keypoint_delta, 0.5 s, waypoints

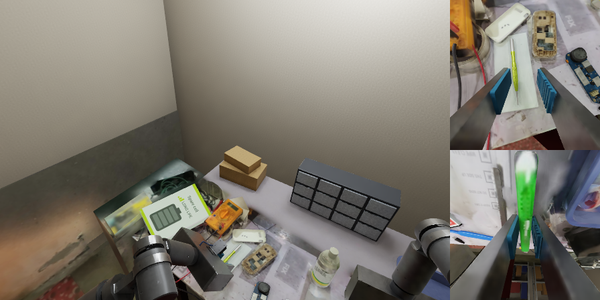R 309 599 148, -14 96 -23, 87 0 -50, 16. L 0 594 323, 44 82 36, 63 0 -77, 35. Base. Camera 643, 0 56 83, 100 0 0

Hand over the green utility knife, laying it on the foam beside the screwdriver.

R476447482493496502459496510 L543447485501500410560499443 B500500500
